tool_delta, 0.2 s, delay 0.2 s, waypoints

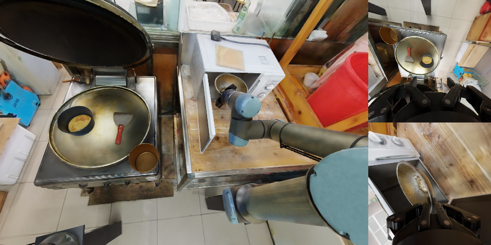R 264 579 514, 2 68 74, -54 63 -56, 8. L -508 344 195, -9 88 46, -98 2 -22, 88. Camera 763, 10 87 49, 99 -11 0

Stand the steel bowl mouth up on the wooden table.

R509514399505507509492
